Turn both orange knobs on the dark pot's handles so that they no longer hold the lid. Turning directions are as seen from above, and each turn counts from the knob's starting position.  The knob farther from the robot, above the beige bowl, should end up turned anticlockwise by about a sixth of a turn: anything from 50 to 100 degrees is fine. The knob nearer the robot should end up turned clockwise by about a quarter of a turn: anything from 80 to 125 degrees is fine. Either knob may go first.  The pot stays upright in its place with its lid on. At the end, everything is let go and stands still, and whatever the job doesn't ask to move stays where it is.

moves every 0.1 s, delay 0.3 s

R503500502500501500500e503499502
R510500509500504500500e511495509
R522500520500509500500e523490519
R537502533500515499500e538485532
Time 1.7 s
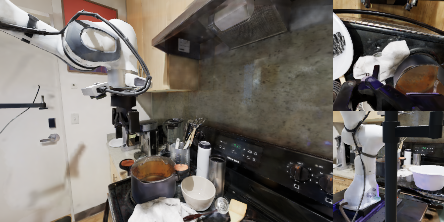C507 R468542346498600498435501576087e381459268

R551505545500520500500e554482546
R562513556500524500500e568483558
R571522563499527501500e578488568
R576532567499529501500e585496574
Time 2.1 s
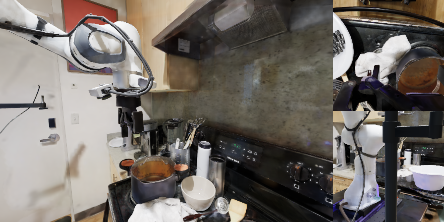C507 R473542350500600499442500581087e385458272

R578542569499530501500e588506577
R577549567499530501500e586516576
R573554563498529501500e581525572
R566555557498526500500e573531565
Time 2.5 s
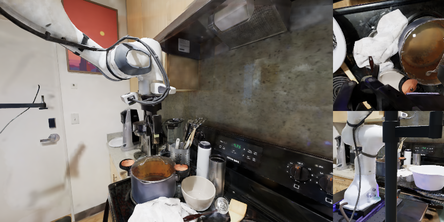C507 R491548366500600501465500594087e403455287

R557551549499523500500e561533555
R546542539499519499500e548530544
R533528527499513499500e532523530
R522513516499508499500e518514518
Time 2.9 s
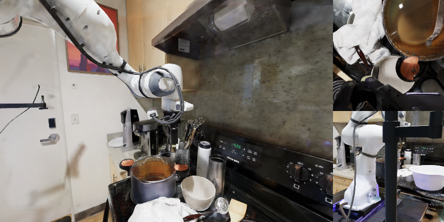C507 R509564383499600500492499600087e424459305

R513502509499504499500
R509496505499503498500
R505495503
R504496501
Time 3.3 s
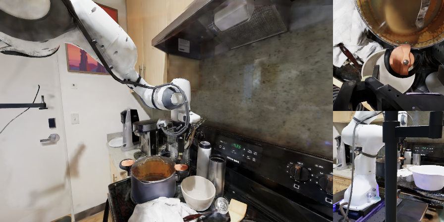C507 R518574391498600500505500600087e435466314

R503497500
R503498499
R501499499
hold
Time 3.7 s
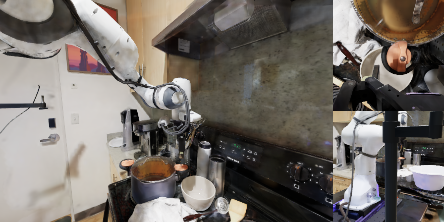C507 R519574392499600501506499600087e435466315

hold
hold
hold
hold
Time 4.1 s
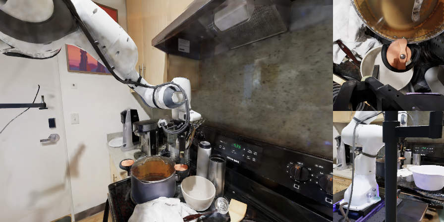C507 R520573392501600500507500600087e435466315

hold
hold
R501509500500499500460
R501518500500499500460
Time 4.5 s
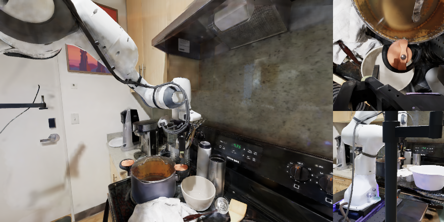C507 R519573391500600499507501600087e435467315

R501528500500499500460
R502534501501499500465
R503532502502499499474
R502528501502499499483
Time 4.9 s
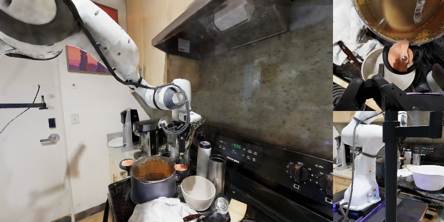C507 R519575391499600498507502600070e436467316

R501520500502499498493
R501513500503499498500
R500507500503499498461
R500503499503499498461
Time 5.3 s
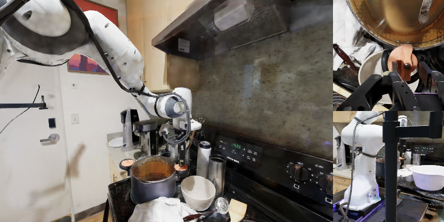C507 R520584391498600497507503600039e439470319

R499502499502499498464
R499502499502499498474
R499502498502489498483
R499502499503480499487
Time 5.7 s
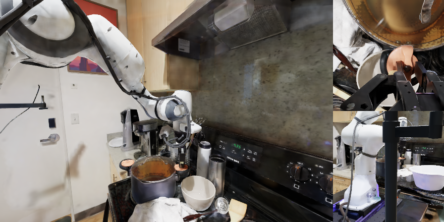C507 R520586392498600498507503600021e440471320

R499502499503464499487
R499502499503453499487
R499502498503446499490
R499502498503443500490
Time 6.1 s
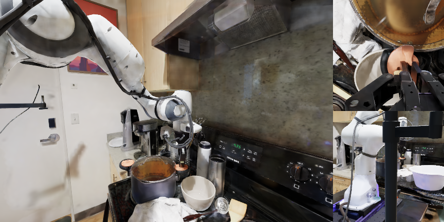C507 R520586392499600497496502600013e440471319

R499502498503441500490
R499502498502440500490
R499502498502447500490
R499502498502454500490
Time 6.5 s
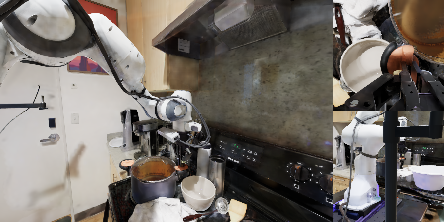C507 R520586392499600498446502584013e441471318

R499502497502470500490
R499502497502482500490
R499501497502491500527
R499501497502495500527
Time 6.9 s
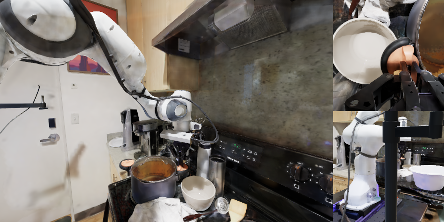C507 R520586392500600498412501547013e442471317

R498493497502498500526
R497484498502500500517
R484468501502509500509
R471453503501517500500
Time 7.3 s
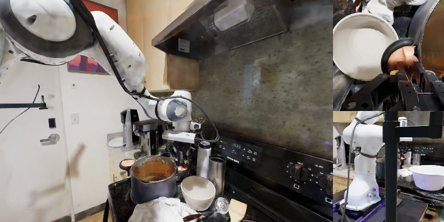C507 R520587392500600498408501539026e442471316

R457452504501521501500
R447456503501522501500
R445466502501520501500
R443476500501520502500
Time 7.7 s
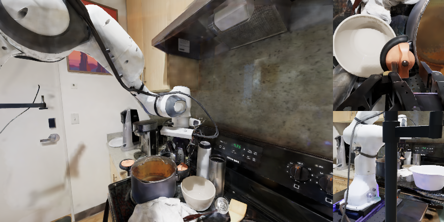C507 R518580393501600499411501546039e439468315

R443483499501520502500
R445486499501520502500
R444489499501520502500
R443490500501521501500
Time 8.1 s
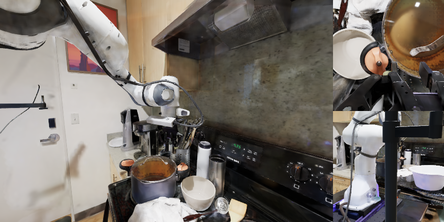C507 R505570396502600499422502562039e430463311

R445491500501520501500
R445494501501520501500
R445496502502521501500
R447497502502520501500
